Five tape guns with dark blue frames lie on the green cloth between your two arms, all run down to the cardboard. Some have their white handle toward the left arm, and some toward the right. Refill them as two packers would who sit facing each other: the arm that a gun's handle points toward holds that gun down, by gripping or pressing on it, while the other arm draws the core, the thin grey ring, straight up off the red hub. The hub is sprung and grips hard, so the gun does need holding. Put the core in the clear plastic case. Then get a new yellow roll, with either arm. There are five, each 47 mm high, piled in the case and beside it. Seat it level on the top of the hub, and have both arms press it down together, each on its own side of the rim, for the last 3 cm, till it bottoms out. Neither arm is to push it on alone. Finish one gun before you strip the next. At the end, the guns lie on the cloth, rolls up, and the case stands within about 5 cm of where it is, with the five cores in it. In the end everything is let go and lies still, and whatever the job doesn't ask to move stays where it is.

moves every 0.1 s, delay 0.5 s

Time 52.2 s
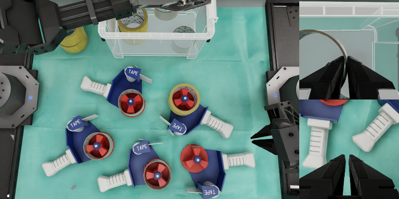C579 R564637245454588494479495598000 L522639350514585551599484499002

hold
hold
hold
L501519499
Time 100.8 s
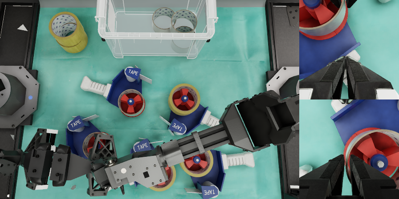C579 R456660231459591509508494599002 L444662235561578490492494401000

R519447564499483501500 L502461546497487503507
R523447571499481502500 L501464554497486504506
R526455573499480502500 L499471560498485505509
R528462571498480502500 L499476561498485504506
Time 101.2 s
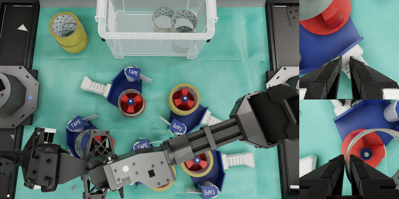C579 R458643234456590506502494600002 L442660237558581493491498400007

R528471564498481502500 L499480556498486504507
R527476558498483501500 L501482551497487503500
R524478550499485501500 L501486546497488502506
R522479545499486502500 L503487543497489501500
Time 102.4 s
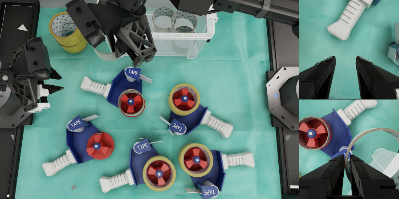C579 R481618296461590479443495582002 L441639289546588512529498404024

R513527531498485499500 L506490551498488500500
R507539518497483499500 L506492549498489500500
R500545506497484499500 L506498540499492500500
R495545498497485500500 L506504532499493499500
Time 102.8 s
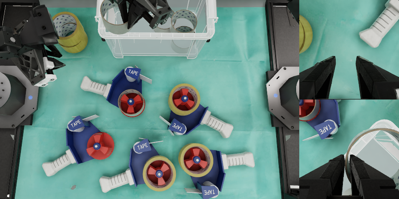C579 R488617315464589473432494573002 L441638305539591516541498409024

R495535496498490501500 L507508519500496498500
R496525496498495501500 L506511512501498497500
R498513495 L505507506501499497500
R500508494 L503503503
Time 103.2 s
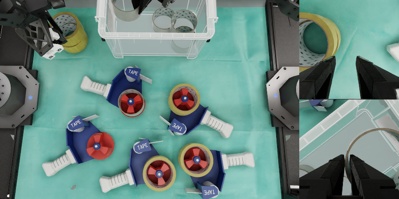C579 R494627328470589467421496561002 L441638321533593518552498415024

R501504494 L502500502
R501503494 L502499502
R501503494 L502499502
R500503493 L502499502
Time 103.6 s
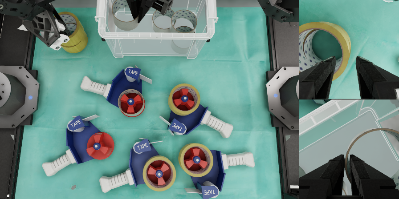C579 R493638328472589464415495552002 L442642327533593519555497417024

R500502495 L502499501
R500501497 L501499501
R501501498
hold
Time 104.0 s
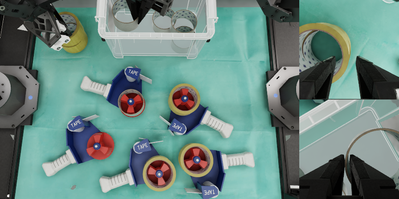C579 R493639328473589463415495552002 L442643327533592519556497417024

hold
hold
hold
R501515499500500499500 L499509500500500501500
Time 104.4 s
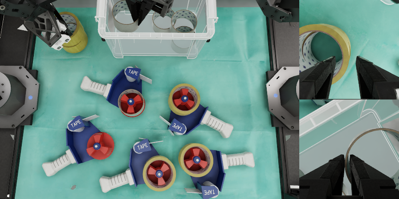C579 R493639328473588462415496552002 L442643328534592519556496417024

R503532499499500498500 L498518499499500502500
R502544500 L497525498
R502547501 L497526497
R501543502 L497524498
R501539502 L498521498
R501529502 L497519497
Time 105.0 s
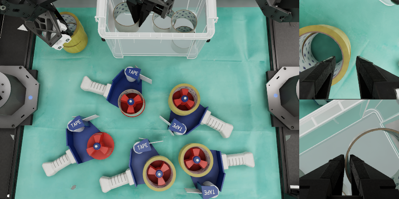C579 R494642327474588461414497551002 L442644328534592519556496417024

R501522502 L498517497
R501512502 L498511497
R501505501 L498507497
R501503502500500500521 L498504497500501500475
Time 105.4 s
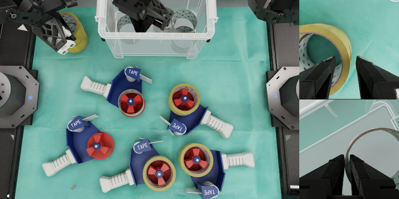C579 R494657327475588461414498551002 L442652328533593518556496417024

R502503502500500500521 L498503497500501500475
R501503502500501500515 L498503497499500501487
R501501502 L497503497499500501494
R501500502 L498503497499500501494
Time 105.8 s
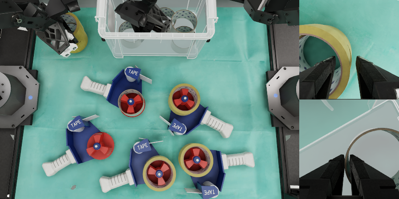C579 R494663326475588460414498551002 L442656328533593518556496418024

R501500502 L498502497499500501494
L498502497
R498480502501500501500 L500491499500500500494
R497461502502500502500 L502479501502500498494
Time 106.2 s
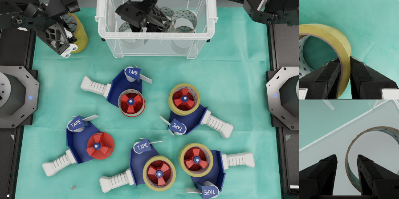C579 R494664326475588460414498551021 L442656328533592519556496417007

R496443503502500503500 L504470500502501498494
R494430503503501504500 L507463500503502497494
R495423502502505503500 L511468483503508497494
R496419501501509503500 L514475465502513497494
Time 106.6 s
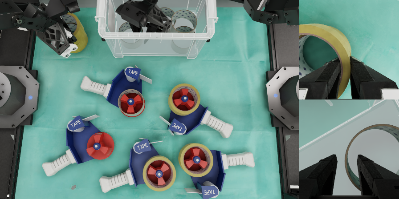C579 R495664327475588460414499551021 L441656328533593518556496417006

R496423494501511503500 L516482453502517497494
R496428487501511504500 L514488449501518498494
R496446469501513504500 L513492448501518498494
R495460452501513504500 L513493447501518498494
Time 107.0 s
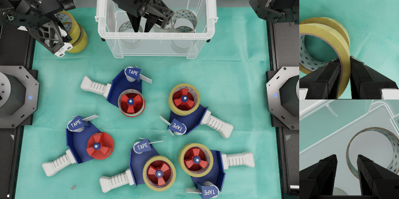C579 R494651327475588460415500553021 L440650325532593517555496417006

R494479436500514504500 L515491446501519498494
R495492430500515504500 L517489443501520497494
R495500429500517504500 L517491441501521498494
R496505429500518504500 L518492439501521498494
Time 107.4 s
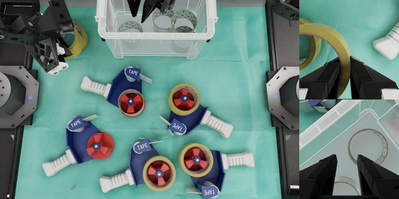C579 R493630326469588464424500565021 L444646309536593511539496408006

R496509427500519504500 L520491435501522498494
R496511425501519504500 L521490431501523498494
R495512426501518505500 L522488431500523497494
R496511428501517505500 L521487433499522496494
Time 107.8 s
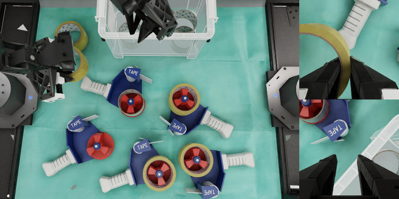C579 R491625306461587470439500579021 L447645289537593503518496402006

R496513437502515504500 L520487439499519496495
R496515443502513503500 L518488443499517496494
R494510448502512504500 L517489447498515496495
R494508450502511504500 L517489450497514496495
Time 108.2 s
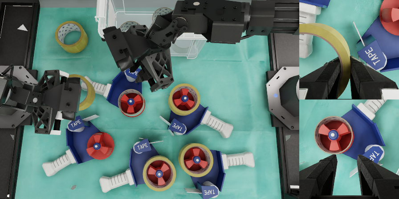C579 R489630281454587481461500592021 L450645267534594494492497400006

R494507455503509504500 L515494459497512496495
R494505459503507504500 L513500465497510496494
R493499475502503504500 L511504477498506495495
R493495488502500504500 L509506485498503495495
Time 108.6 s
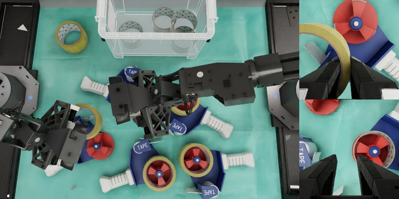C579 R487635260449585492483499598021 L454645248532594487470497405006

R493494497502499503500 L508500490498502496495
R493495499 L505498494498501497495
R493495498 L504495495
R494496498 L504495496
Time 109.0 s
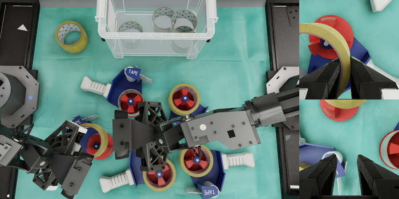C579 R487638245447585500496498600021 L456647237531594482458497409006

R494496498 L503495496
R495498499 L503495496
R497498498 L503495496
R498498498 L502495497
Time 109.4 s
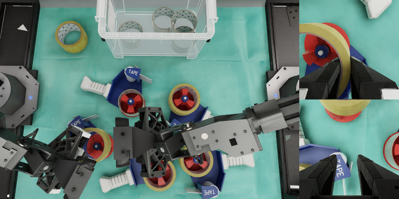C579 R487638244446584501496496600021 L458649235533593481457497410006

L502495497
L503496498
L502496498
L502496498
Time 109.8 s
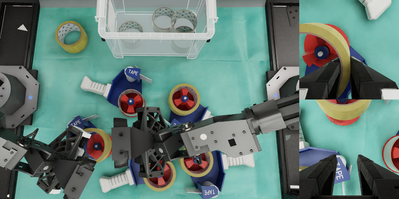C579 R486637244445583501496496600021 L458649234533592481457497410006

L502496499
L501498499
L501498499
hold
hold
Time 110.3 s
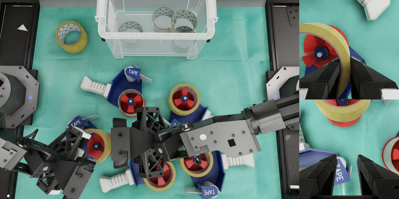C579 R485637244444583501496496600021 L458649234533592480456497410006

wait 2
L497512502500500503495
R500499500 L495524503500500506495
L495530504501500506495
L495533507502499505495
L497528508502499503495
L496525508502499503495
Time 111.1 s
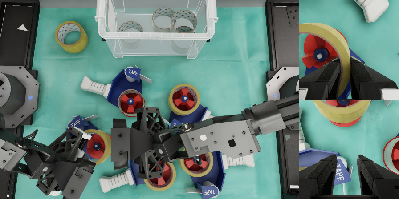C579 R485637244444583501496496600021 L459648233534592480456496410006

L497518508502499503495
L496514507502499503495
L495513508502499503516
L495513508502499503516
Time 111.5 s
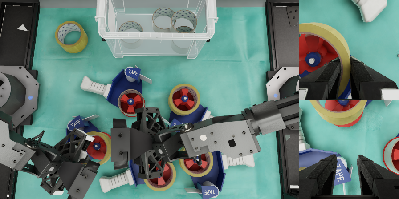C579 R485637244444583501496496600021 L458654232531592478455494411006

L495512508502499503512
L495512508502499503500
L497508507501499503500
L498505504
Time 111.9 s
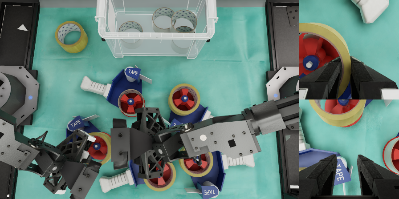C579 R485637244444583501496496600021 L458656232532592478455494411007

L498503502
L500485501500499499500
L502467499499499498500
R496503499500500499496 L502453501498497497500
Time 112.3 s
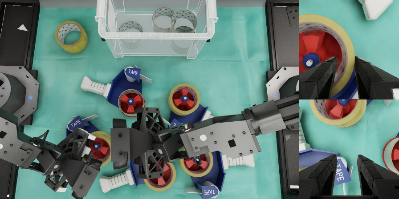C579 R485637244444583501496496600021 L458658233530593479455494411020

R492504498 L504447500497496494500
R476504494500500499488 L497458512497488490492
R461503491500500500490 L491470521496481487492
R459508491500501500495 L488486523497482487494
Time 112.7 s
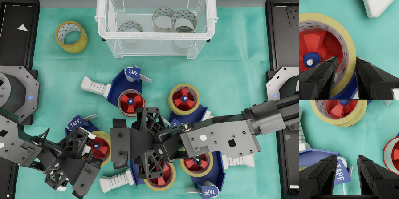C579 R485637244444583501496496600021 L457658234529594480456494410020

R462513493 L488498519499486488500
R476515497 L494507510500493492500
R487514500500500502500 L498512502500498495500
R495506502 L500507498500501497500
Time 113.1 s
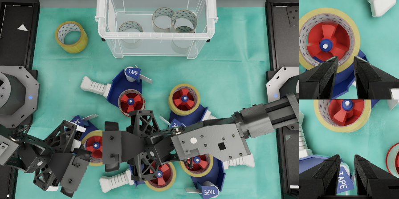C579 R480638241445584501496496600010 L456645238537591482468495406016

R497500503 L500503496
R500500504 L500500496
R501501504 L499500496
R501501504 L499500496
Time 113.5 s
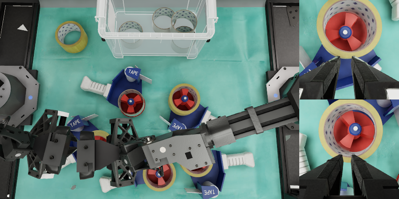C579 R469644238446584501496496600006 L453645245549586489485495401013

R501501504 L500499496
R501501504 L500499496
R500500504 L500499498
R500499504 L501499498
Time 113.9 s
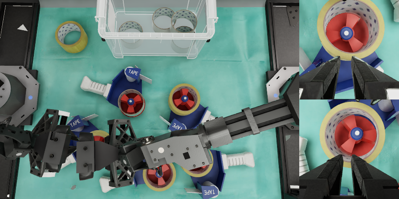C579 R468644237444583500495496600006 L454647245551585489485496401013

R500498503
R500499502
R500498500
R500497498
R500497498
